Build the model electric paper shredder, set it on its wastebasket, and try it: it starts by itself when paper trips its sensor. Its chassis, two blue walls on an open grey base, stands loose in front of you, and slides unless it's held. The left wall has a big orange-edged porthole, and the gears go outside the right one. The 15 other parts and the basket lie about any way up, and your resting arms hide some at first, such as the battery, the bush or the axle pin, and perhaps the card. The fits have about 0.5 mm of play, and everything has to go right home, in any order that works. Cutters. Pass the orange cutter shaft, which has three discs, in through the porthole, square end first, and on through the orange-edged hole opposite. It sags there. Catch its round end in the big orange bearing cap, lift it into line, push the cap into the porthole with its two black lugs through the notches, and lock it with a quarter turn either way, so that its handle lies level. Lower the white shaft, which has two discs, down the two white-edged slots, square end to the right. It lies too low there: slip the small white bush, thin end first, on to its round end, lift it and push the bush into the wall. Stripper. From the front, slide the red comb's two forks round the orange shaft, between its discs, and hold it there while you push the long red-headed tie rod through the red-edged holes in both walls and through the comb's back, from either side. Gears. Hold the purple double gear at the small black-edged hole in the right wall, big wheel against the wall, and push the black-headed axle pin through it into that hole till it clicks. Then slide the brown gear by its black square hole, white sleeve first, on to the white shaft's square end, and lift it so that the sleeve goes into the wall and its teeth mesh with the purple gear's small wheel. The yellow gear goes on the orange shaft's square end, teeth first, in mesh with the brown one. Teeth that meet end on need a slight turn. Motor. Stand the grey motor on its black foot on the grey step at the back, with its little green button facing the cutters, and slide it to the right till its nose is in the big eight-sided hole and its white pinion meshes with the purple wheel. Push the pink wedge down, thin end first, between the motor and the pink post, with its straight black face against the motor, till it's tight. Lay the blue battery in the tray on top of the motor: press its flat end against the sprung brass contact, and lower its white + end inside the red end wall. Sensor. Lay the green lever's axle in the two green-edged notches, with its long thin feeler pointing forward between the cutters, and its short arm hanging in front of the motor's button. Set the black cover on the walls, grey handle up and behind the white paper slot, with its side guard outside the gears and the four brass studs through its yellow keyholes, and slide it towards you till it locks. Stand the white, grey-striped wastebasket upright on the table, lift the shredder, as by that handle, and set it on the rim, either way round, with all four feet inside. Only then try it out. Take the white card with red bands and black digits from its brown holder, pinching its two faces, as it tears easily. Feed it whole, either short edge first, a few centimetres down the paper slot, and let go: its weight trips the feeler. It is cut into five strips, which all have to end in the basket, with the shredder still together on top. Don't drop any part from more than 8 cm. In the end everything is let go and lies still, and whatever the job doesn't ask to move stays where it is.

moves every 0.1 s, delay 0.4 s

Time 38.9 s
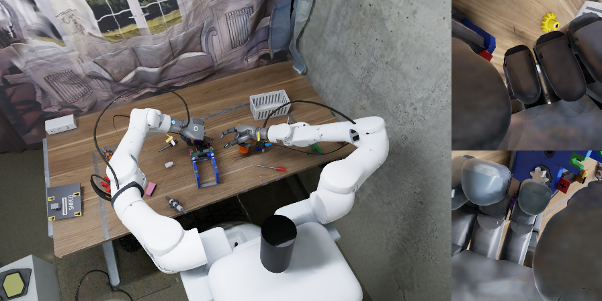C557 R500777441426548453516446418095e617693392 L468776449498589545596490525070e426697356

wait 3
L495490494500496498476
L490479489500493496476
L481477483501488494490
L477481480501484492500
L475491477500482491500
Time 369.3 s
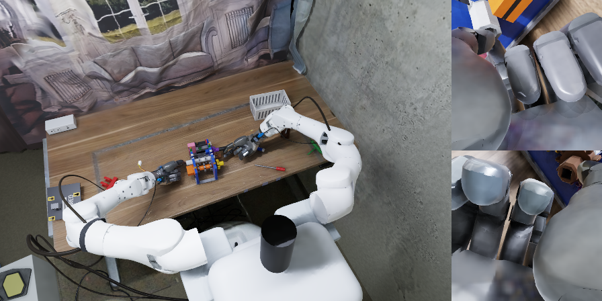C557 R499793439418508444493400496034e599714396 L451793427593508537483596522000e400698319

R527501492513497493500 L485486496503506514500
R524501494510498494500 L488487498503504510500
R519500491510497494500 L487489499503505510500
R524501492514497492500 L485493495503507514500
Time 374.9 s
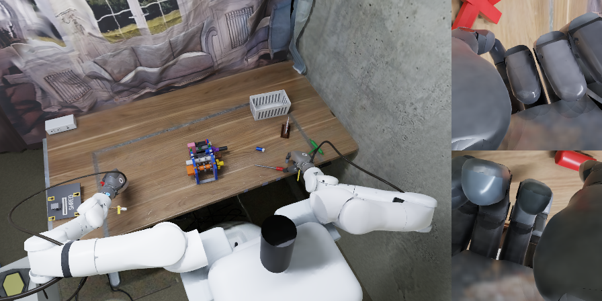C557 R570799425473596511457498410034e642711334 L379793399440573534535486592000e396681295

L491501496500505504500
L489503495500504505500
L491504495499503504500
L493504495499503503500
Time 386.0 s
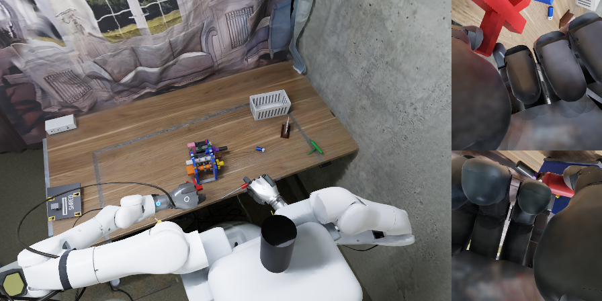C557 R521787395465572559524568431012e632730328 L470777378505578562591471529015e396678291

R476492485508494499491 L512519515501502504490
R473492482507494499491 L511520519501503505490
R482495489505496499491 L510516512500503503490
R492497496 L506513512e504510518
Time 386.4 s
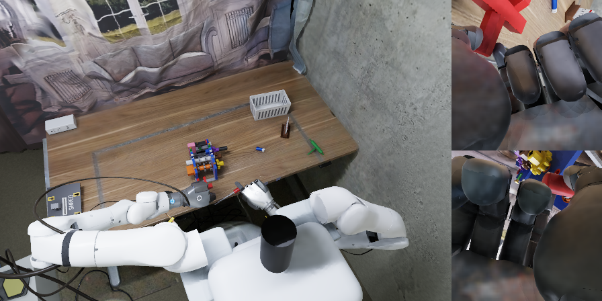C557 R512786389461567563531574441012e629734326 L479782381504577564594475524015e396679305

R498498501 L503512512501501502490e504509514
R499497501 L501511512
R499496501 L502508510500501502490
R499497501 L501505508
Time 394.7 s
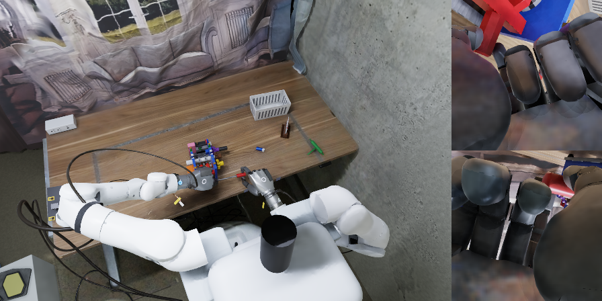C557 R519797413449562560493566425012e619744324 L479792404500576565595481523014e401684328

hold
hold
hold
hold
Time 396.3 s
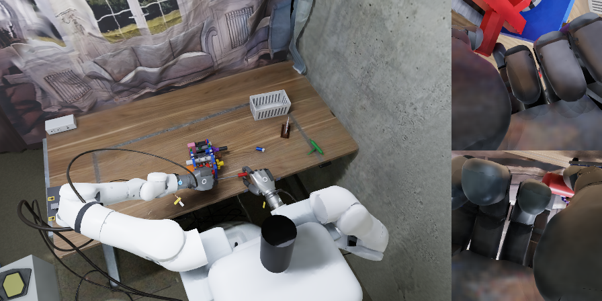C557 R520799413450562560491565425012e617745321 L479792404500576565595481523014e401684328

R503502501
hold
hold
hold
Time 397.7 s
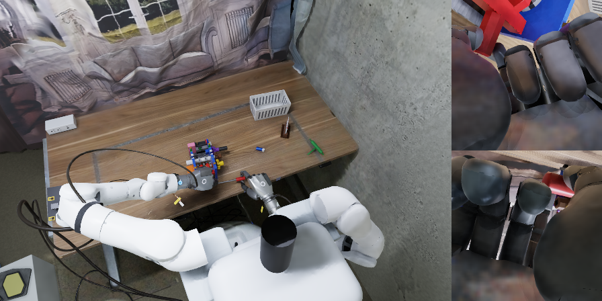C557 R518803411449562560491565425012e613747317 L479792404500576565595481523014e401684328

R503498503
R507496507
R510494509500499501491
R510493509
R507494510e503498498
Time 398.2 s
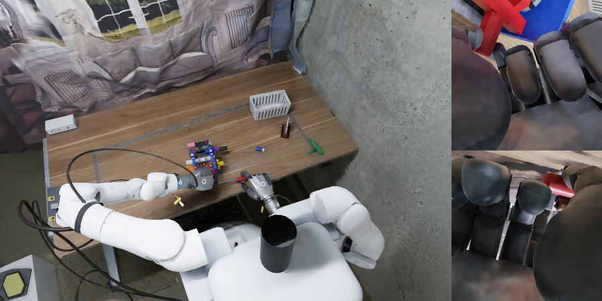C557 R518803411449562560491565425012e613747317 L479792404500576565595481523014e401684328

R504495509e499500496
R504497509
R504498506
R502498505
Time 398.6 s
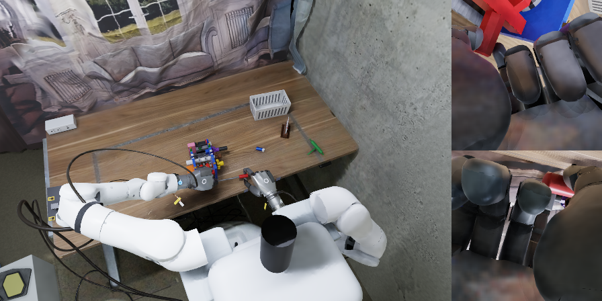C557 R521801414448562559492565425012e615746318 L479792404500576565595481523014e401684328

R502498506
R502497508
R502497508
R501497505e498501497
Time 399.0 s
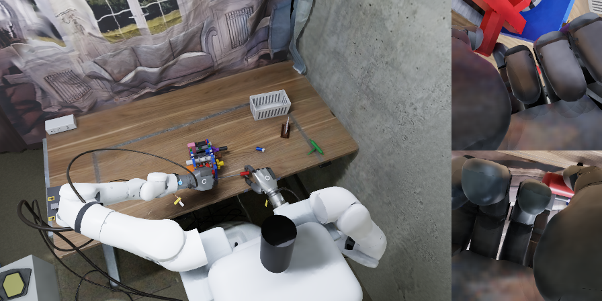C557 R522800417448562559491565425012e615746318 L479792404500576565595481523014e401684328

R501498502e498501496
hold
hold
hold
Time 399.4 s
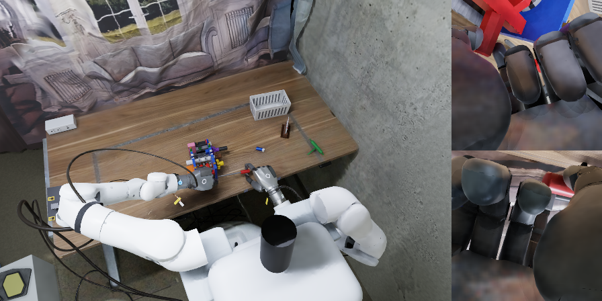C557 R523799419448562559491565425012e615746318 L479792404500576565595481523014e401684328

hold
R500498502500499500491
R500494505500498500491
R500492507
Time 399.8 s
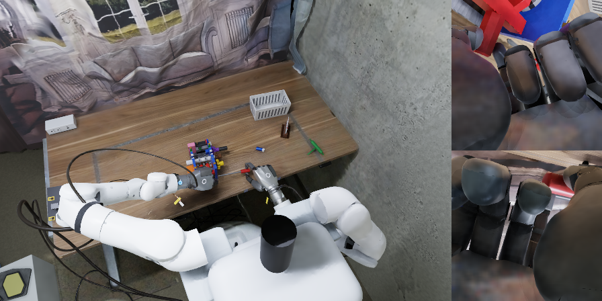C557 R523799419448562559491565425012e615746318 L479792404500576565595481523014e401684328

R500490508501498499491
R498491507
R497490507501498499491
R496490506
R497490507501498500491
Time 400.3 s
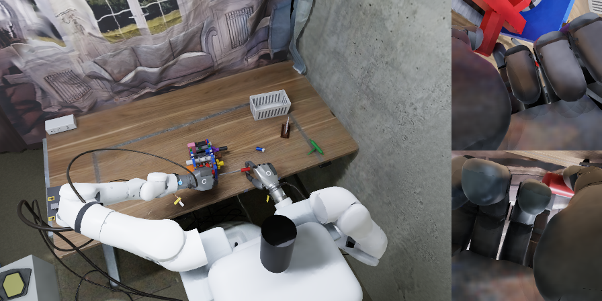C557 R523797421447562558494565424012e616745319 L479792404500576565595481523014e401684328

R498493505
R499497503
hold
hold
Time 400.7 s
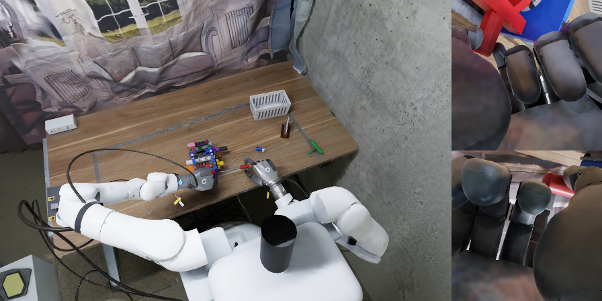C557 R522794423446562557496565424012e617745320 L479792404500576565595481523014e401684328

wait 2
R498500499
R496500499
R494500498
R493499498
R493499498
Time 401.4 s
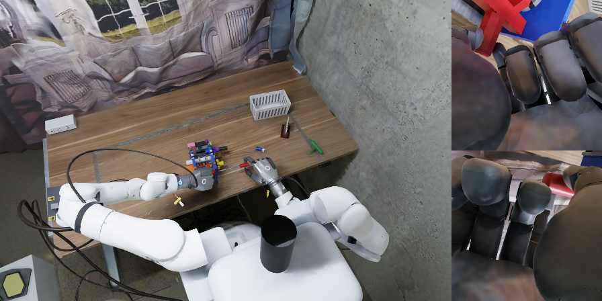C557 R522793424446562557496566425012e617745321 L479792404500576565595481523014e401684328

R493499499
R492499498
R493499498
R493499498
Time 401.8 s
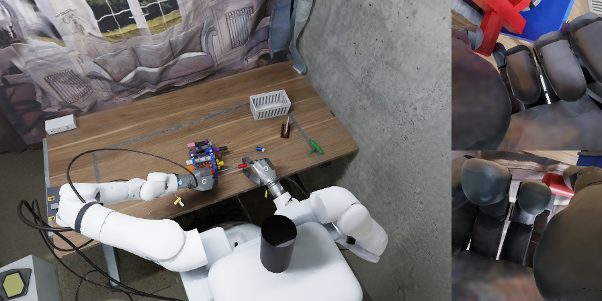C557 R519794423446562557496566425012e616745321 L479792404500576565595481523014e401684328

R493499498
R493499498
R492499498
R492499498
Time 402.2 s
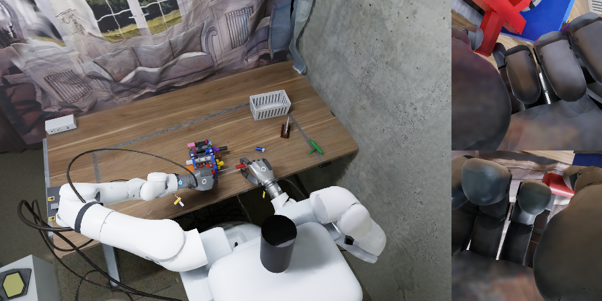C557 R517794422446562557496566425012e615746321 L479792404500576565595481523014e401684328

R493499498
R493499498
R492499498
R493499498
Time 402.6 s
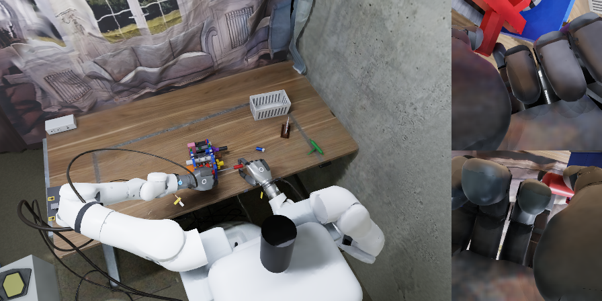C557 R514793421446562557496566425012e614747321 L479792403500576565595481523014e401684328

R493499498
R492499498
R493500499
R493500499
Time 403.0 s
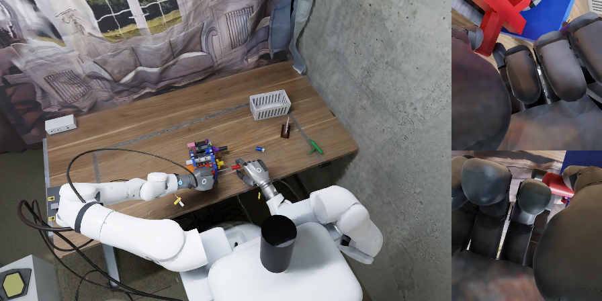C557 R512793421446562557496566425012e612748320 L479792403500576565595481523014e401684328

R493499499
R493499498
R496500499
R498500500
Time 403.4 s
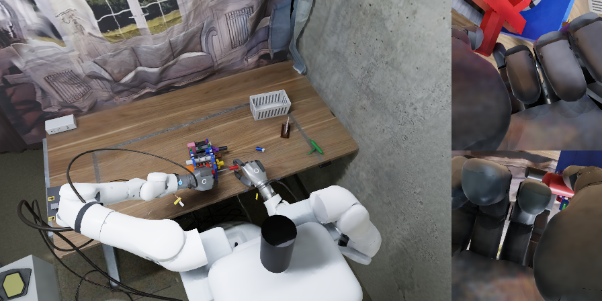C557 R509793420446562557496566425012e611749320 L479792404500576565595481523014e401684328

hold
hold
L500500500500501500521
L500500500500500500521
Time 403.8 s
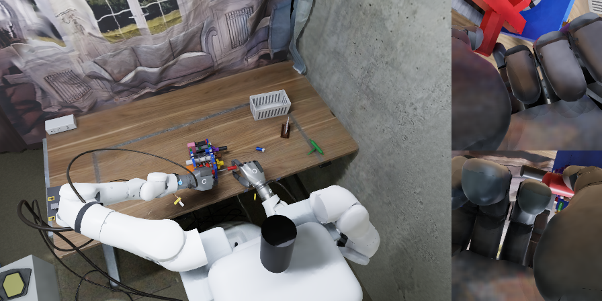C557 R508793420446562557496566425012e610750320 L479792404500576565595481523014e401684328

L500500500500500500515
hold
hold
hold
L501498496
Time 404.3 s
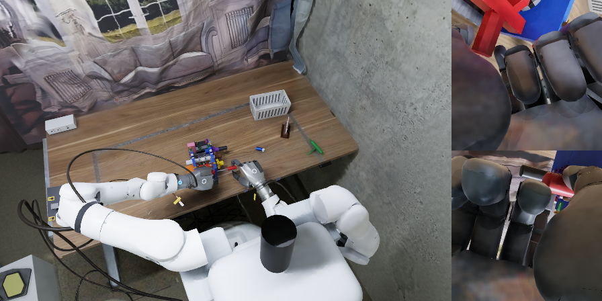C557 R508793420446562557496566425012e610750320 L479792404500576565595481523030e401684328

L501496493
L499498494
L498499494
L498498493
L499498492
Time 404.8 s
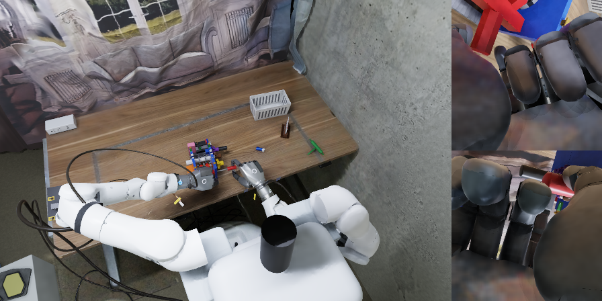C557 R507793420446562557496566425012e610750320 L480791403501576565596480522030e400683327

L498498493
L498499495
L499500497
L499501498
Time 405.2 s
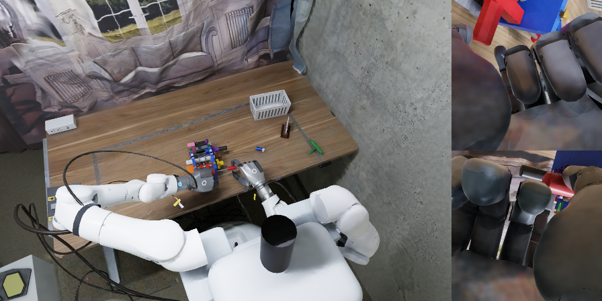C557 R507793420446562557496566425012e610750320 L480790400501576565596480522030e400683325

L499501499
L498501499
hold
hold
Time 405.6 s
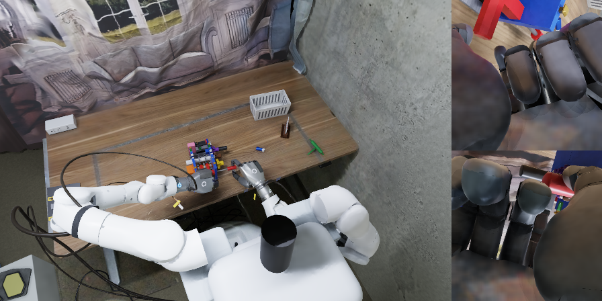C557 R507793420446562557496566425012e610750320 L480789399501576565595480522030e399682324

hold
hold
hold
L498487501499499496469
L496474502498497493469
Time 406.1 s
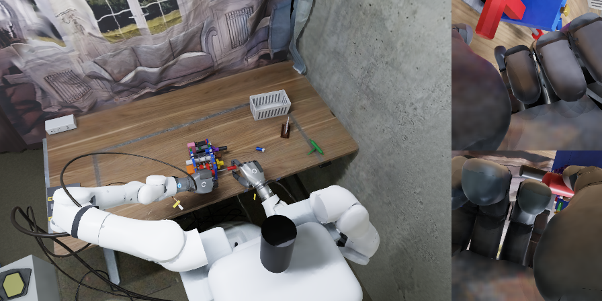C557 R507793420446562557496566425012e610750320 L479789399500576565595480522030e399682323

L492468505497494488493
L489469505496493484500
L487478505495492483500
L486485507495491483500
L488491505495492483500
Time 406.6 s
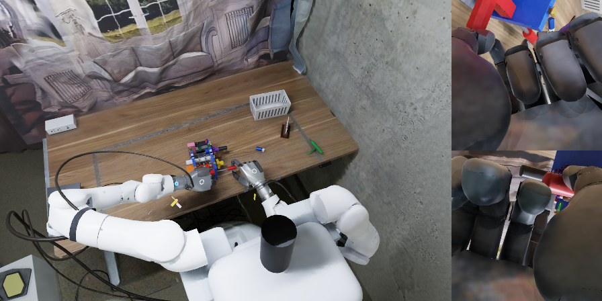C557 R507793420446562557496566425012e610750320 L479782399506578562592472527000e398681320

L488495503494492483500
L489499503494492483500
L490500503495493483500
L491503501494493483500
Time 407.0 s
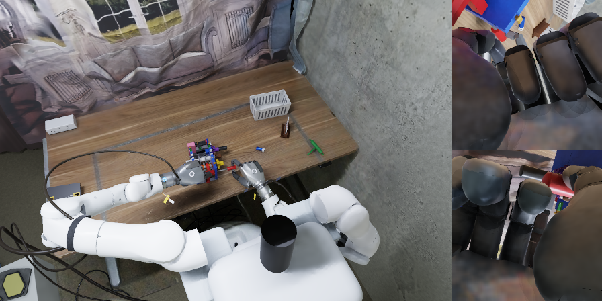C557 R507793420446562557496566425012e610750320 L475774401519580557579453539000e397682314

L491504501494493483500e501522496
L492505500494493483500e502524495
L491505501494492482500
L492507500494492483500
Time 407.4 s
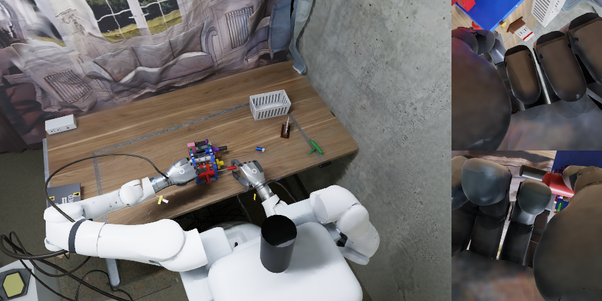C557 R508793420446562557496566425012e610750320 L471772402533578554560439552000e397687313

L494508500494493483500
L493508500493492482500
L490510499493491481500
L492512497493491481500
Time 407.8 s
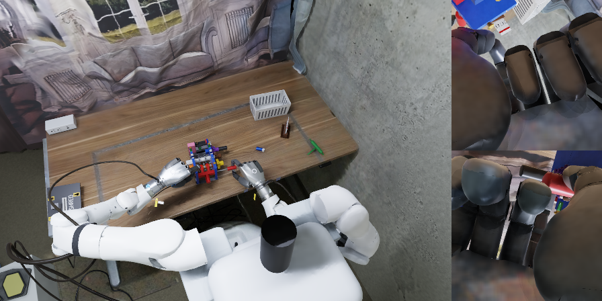C557 R508793420446562557496566425012e610750320 L468773403546572552538431562000e398697311

L492512498493491481500
L494513497493491481500
L495511498493491481500
L496511498493492481500
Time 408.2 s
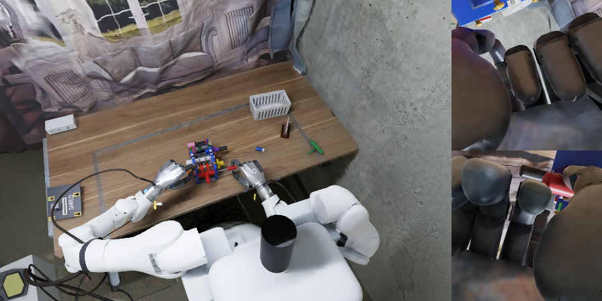C557 R508793420446562557496566425012e610750320 L465773405558563552514430570000e401711304

L496510499494492482500
L495510501494492482500
L496510500494492482500
L496510500494492482500
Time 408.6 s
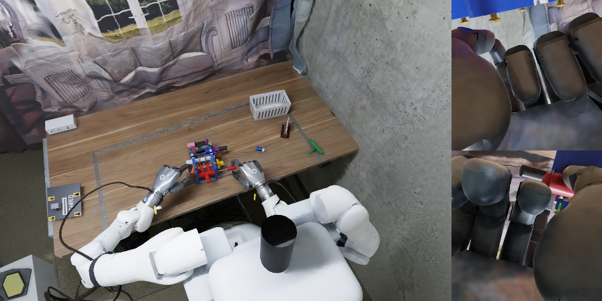C557 R508793420446562557496566425012e610750320 L462776405567552553489436576000e407724298

L497509500494492482500
L497509501494492482500
L498509501494493482500e522523487
L499510500494493482500e525524484
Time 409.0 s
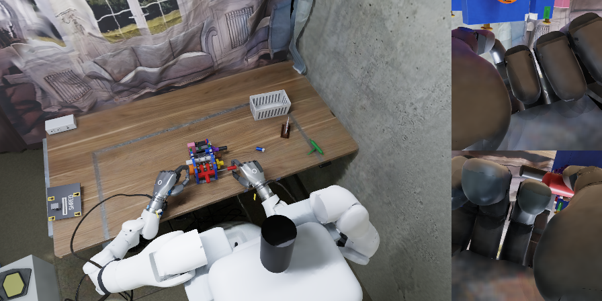C557 R508793420446562557496566425012e610750320 L460779405572539557465449578000e413732295

L496510500494491481500
L499511499494492482500
L502510500494492482500
L504510501494492482500e524516483
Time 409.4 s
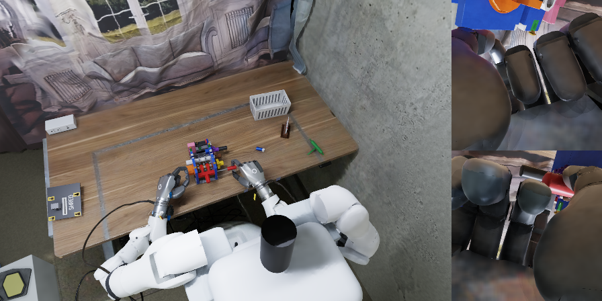C557 R508793420446562557496566425012e610750320 L458781407574525562447466577000e419739292

L507510500494494482500e527517481
L502505499496495488500
L504503499498497495500
L505500501499498497500
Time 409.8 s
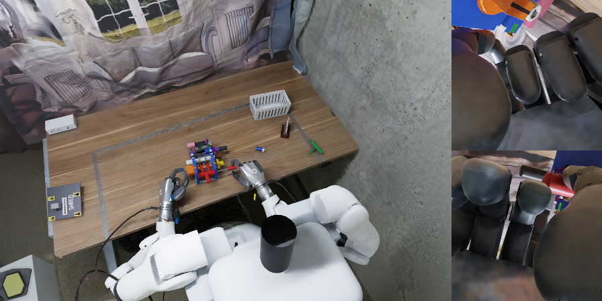C557 R508793420446562557496566425012e610750320 L458785408572513569433488573000e426745288

L506500502500498497500e515507493
L506500502500498497500e516508492
L501502501499498497500
hold
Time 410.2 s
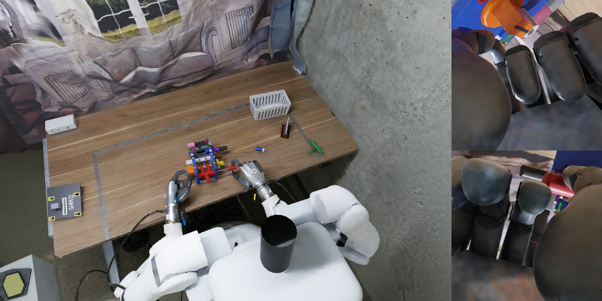C557 R508793420446562557496566425012e610750320 L460786408570508571429498570000e433749284

hold
hold
L502499501
L505499501
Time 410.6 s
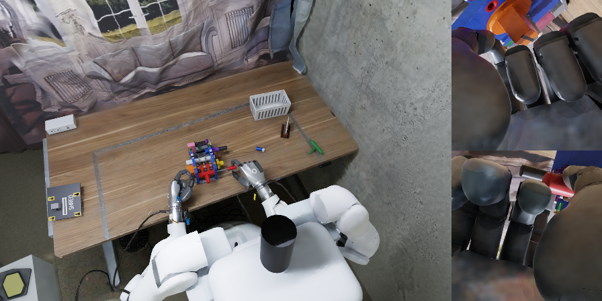C557 R508793420446562557496566425012e610750320 L461787408569506572428501569000e435750283

L506499501
L504500501e510504496
L505500501e511505495
hold
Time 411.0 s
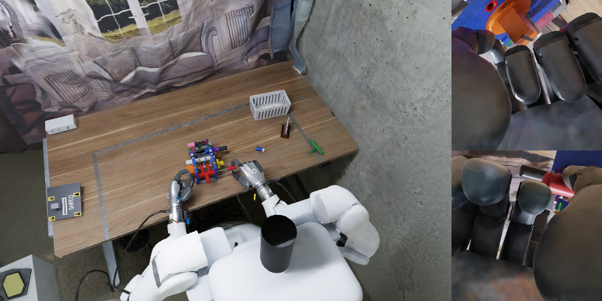C557 R508793420446562557496566425012e610750320 L462786408569506572428501569000e436750282

hold
hold
hold
R498499499500499499491
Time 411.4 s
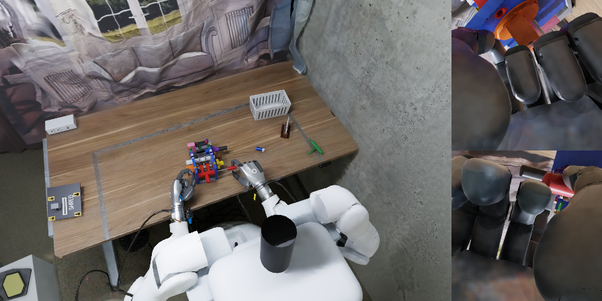C557 R508793420446562557496566425012e610750320 L464786409569506572428501569000e438751282

R496499499
R494499498
R492500497
R491500497
R491500497
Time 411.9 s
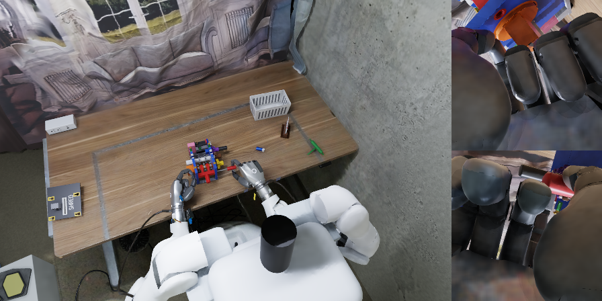C557 R507793420446562557497566425012e609750320 L464786409569506572428501569000e438751281

R491500498
R491500498
R491500498
R492500498
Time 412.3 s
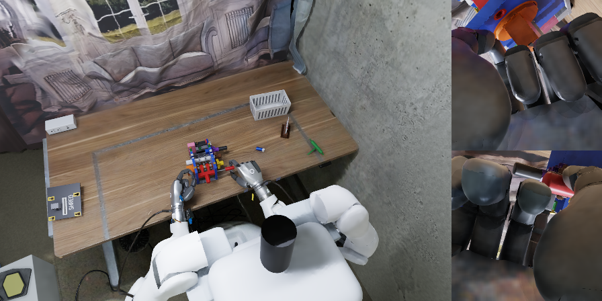C557 R504793419446563557497566425012e608750320 L464786409569506572428501569000e438751281

R492500498
R492500498
R492500498
R492500498
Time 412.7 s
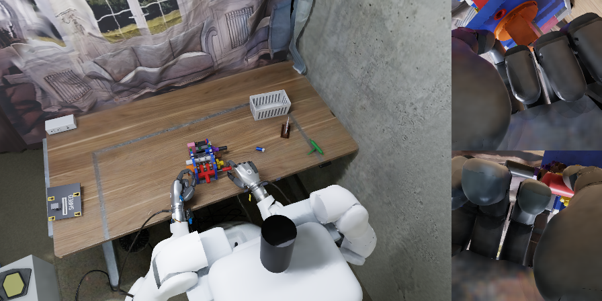C557 R501793418446562557497566425012e606751320 L464786409569506572428501569000e438751281

R492500498
R491500497
R490500496
R489500496
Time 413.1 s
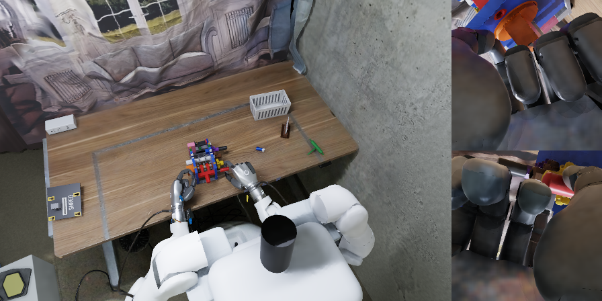C557 R499793418446562557497566425012e604752320 L464786409569506572428501569000e438751281

R488500495
R492500496
R493500497
R492500497
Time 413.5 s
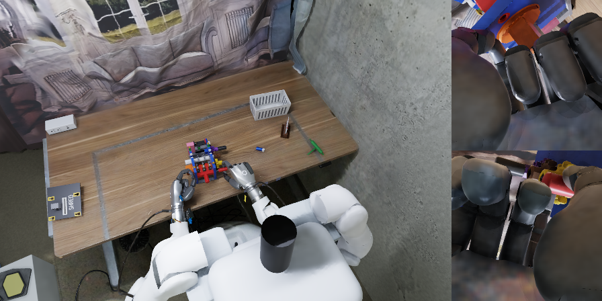C557 R496793417447562557497566425012e603753320 L463786409569506572427501569000e438751281

R492501497
R494500496
R500500500500500500491
hold
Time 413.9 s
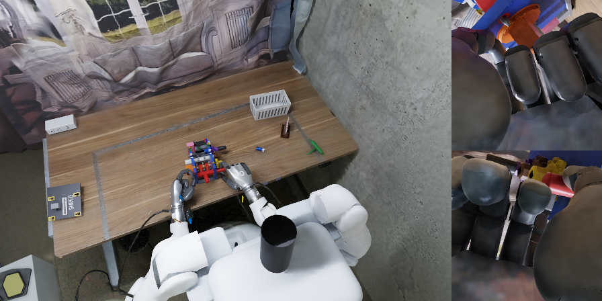C557 R494793417447562557497566425012e601753320 L463786409569506573427501569000e438751281

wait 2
R499500499500500500519
R499500499500500500519
R499500500500500500514
L498500501
L498500501
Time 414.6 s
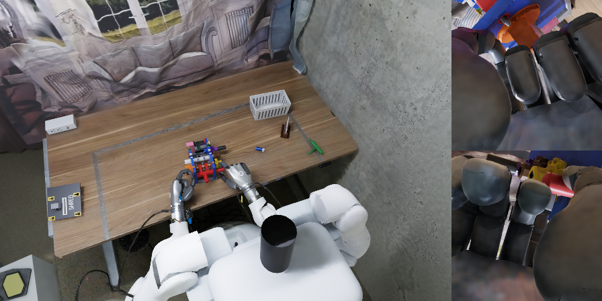C557 R494793417447562557497566425012e600754320 L463786409568506573427501568000e438751281

L498500501
L498500501
hold
hold
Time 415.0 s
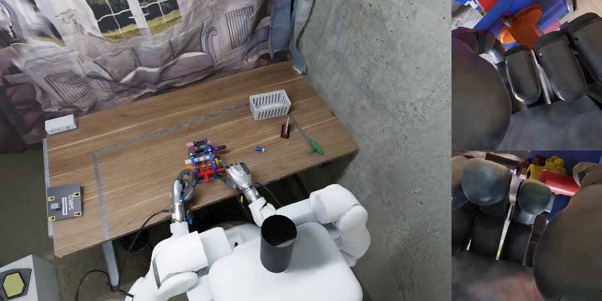C557 R493793417447562557497566425025e601754320 L464786409569506572428501569000e438751281

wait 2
R505498499
R510497498
R509498499
R508498499
R507496498
R509497498
R508497498
R508497498
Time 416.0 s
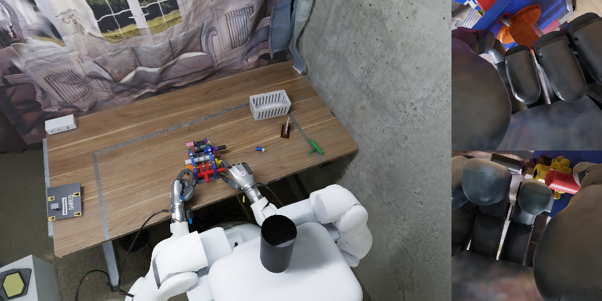C557 R496792416447562558497566425025e603753319 L464786409569506572428501569000e438751281

R508497498
R506498499
R503499500
hold
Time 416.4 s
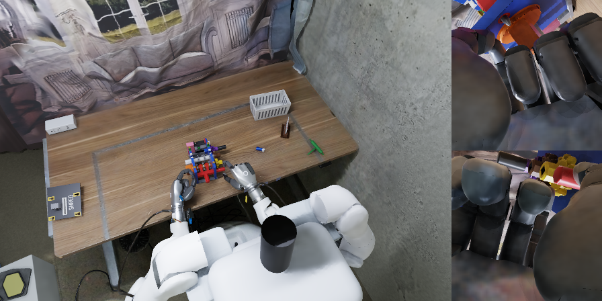C557 R499791416447562558497566425025e605752318 L464786409569506572428501569000e438751281

hold
hold
R506505509494499501507
R511512518489499501507
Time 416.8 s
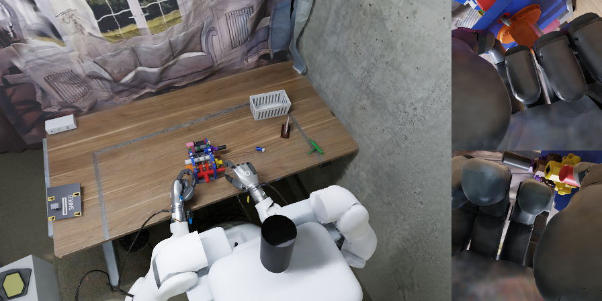C557 R500790416447562558497566425025e607751319 L464786409569506572428501569000e438751281

R517511528487500501500
R518508532487501502500
R517505529490501502500
R518500529491502503500
R520499530490502504500
R522497534490503504500
